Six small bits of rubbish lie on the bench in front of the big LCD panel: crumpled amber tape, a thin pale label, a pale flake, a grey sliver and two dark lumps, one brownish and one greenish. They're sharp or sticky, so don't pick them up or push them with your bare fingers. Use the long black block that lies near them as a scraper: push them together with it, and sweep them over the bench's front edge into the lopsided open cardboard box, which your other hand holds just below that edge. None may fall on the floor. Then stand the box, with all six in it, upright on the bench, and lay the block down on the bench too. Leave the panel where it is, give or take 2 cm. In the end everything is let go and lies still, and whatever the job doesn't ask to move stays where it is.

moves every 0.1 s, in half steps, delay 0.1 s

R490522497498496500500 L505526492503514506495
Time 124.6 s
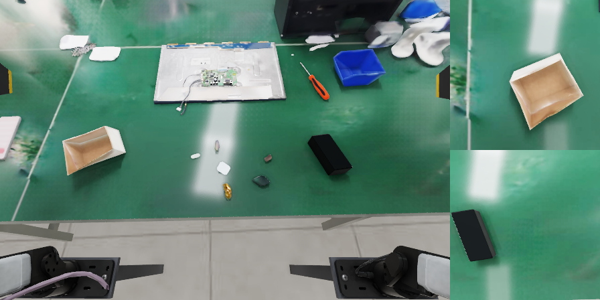C563 R595570309502589546600499497094 L396568314500588548600500500093

R479544492496490500500 L512550485504528515495
R462574484496484500500 L519576472508548523489
R450584476498478498500 L524584466513560530491
R445592472498476498500 L530594461514570534488
R447596474496474498500 L534598464512576536491
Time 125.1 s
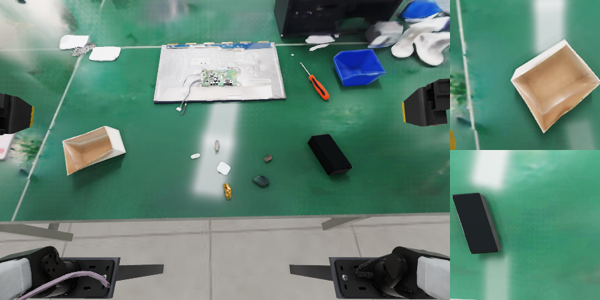C563 R586589306496591540599500510094 L398587308500585552595517473076

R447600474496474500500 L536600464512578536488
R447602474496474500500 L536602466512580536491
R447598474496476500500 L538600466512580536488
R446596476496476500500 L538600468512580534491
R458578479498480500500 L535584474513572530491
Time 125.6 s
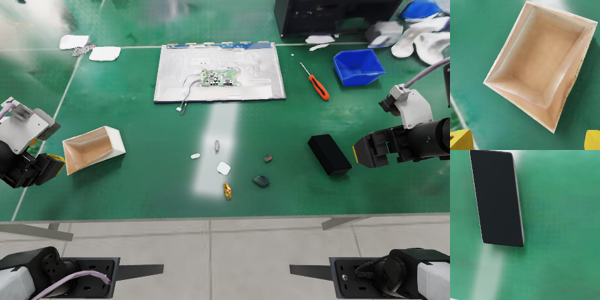C563 R576610302490593534596501527094 L403608301504583556571536440058

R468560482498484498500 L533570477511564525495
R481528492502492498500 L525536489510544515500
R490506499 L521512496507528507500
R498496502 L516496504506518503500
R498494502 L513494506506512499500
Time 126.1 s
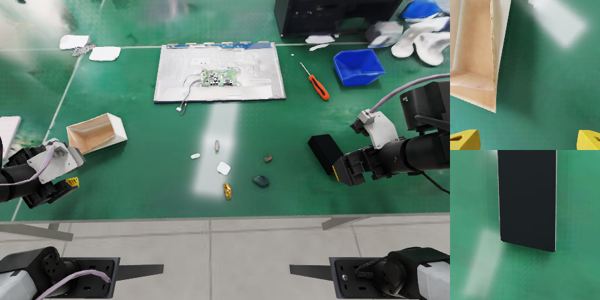C563 R572619299488594531594501534094 L405617298508583556551545426053

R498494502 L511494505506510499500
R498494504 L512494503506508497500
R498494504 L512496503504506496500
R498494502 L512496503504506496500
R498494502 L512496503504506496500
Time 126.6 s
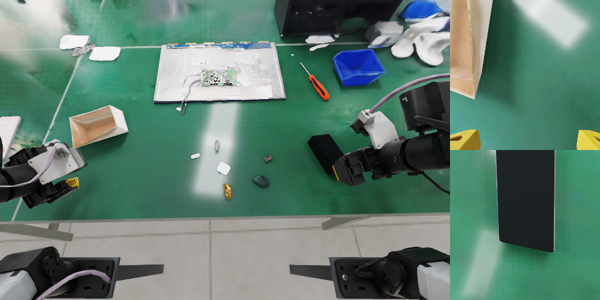C563 R572619299489594531594500534094 L406617298509582556549545426053

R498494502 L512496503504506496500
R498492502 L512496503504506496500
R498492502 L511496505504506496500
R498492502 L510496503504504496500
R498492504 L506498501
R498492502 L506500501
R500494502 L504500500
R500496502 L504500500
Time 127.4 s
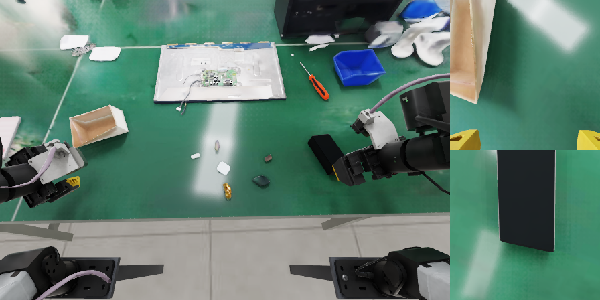C563 R572618299489594531594500534094 L406617298510581557549546426053

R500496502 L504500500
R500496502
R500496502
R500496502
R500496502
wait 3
